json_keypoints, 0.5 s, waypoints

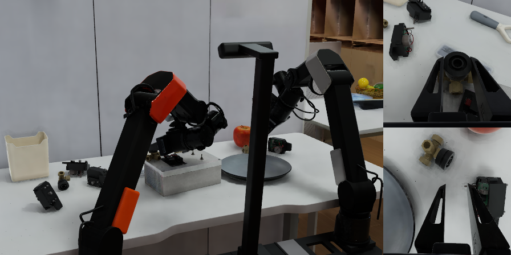R 451 -328 80, 52 19 -83, 50 -86 11, 23. L 351 103 115, 83 46 -33, 49 -87 3, 30. Camera -902 494 528, 89 -36 -26, -38 -93 0
{"right": {"points": [388.8, -350.8, 179.9, 440.1, -309.1, 77.5, 461.9, -346.4, 82.4]}, "left": {"points": [251.3, 48.6, 154.8, 362.8, 81.7, 116.1, 338.4, 124.9, 114.6]}}

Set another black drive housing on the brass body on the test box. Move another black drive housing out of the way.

{"right": {"points": [361.6, -284.9, 167.9, 428.5, -234.0, 79.6, 450.7, -271.1, 85.8]}, "left": {"points": [252.8, 49.0, 153.4, 367.2, 76.4, 113.5, 335.4, 132.3, 112.4]}}
